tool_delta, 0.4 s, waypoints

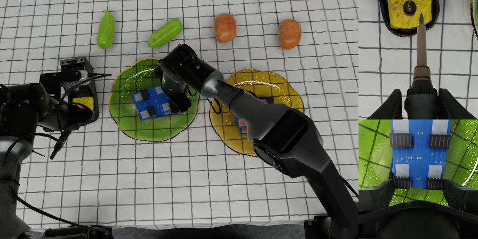R -63 817 367, -15 98 12, -39 -17 91, 76. L -289 718 255, 0 99 17, 100 0 6, 26. Camera 861, -5 94 34, 100 5 0

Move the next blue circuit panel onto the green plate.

R498501504500499501483 L500500500500500500474
